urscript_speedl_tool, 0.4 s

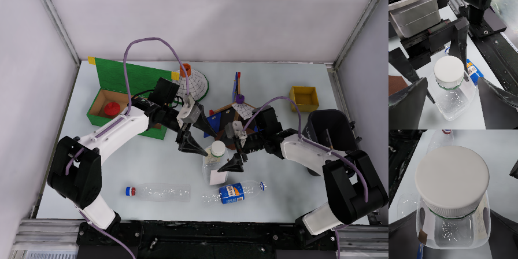R 71 847 399, -95 27 -17, -18 0 98, 77. L 39 753 405, 90 16 -39, -40 1 -92, 62. Camera 983, -1 86 51, 100 1 0

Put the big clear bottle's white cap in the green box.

speedl(in_tool([0.000, 0.000, 0.000, 0.00, 0.00, 0.00]), a=5) # right
rq_move(150) # right
speedl(in_tool([-0.005, 0.006, 0.060, -0.13, -0.01, 0.01]), a=5) # left
rq_move(82) # left
